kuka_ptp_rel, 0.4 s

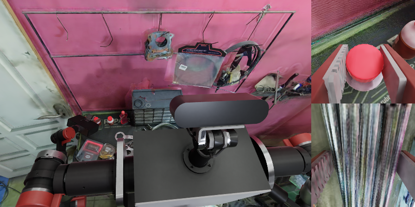R joints 81 -63 -132 -124 3 89 -43, 140 -257 17, 25 1 -97, 97 2 25, 56. L joints -76 -83 83 -111 -41 57 44, 492 381 65, 66 -41 -63, -53 -85 0, 26. Torso joints 648. Base. Camera -68 134 1045, 55 -11 -83, -10 -99 6

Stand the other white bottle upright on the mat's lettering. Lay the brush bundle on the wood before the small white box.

R: PTP_REL {A1 0.00, A2 0.15, A3 -0.13, A4 -0.01, A5 -0.02, A6 -0.46, A7 0.02}
R: GRIP(43.1)
L: PTP_REL {A1 -0.01, A2 0.00, A3 0.02, A4 0.08, A5 0.00, A6 -0.20, A7 0.11}
L: GRIP(19.1)
